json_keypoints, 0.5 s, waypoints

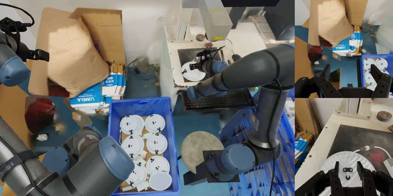R 642 -328 58, 68 21 -70, 29 -96 0, 42. L 376 456 428, 47 2 -88, 2 -100 -1, 87. Camera -143 6 1007, 49 -1 -87, -2 -100 0
{"right": {"points": [560.9, -353.3, 142.8, 633.3, -298.8, 58.1, 651.4, -358.0, 58.2]}, "left": {"points": [319.5, 454.4, 533.6, 377.4, 402.7, 427.6, 375.4, 509.7, 428.4]}}

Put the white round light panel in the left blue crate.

{"right": {"points": [561.0, -353.4, 130.4, 633.3, -299.0, 45.7, 651.4, -357.9, 45.8]}}
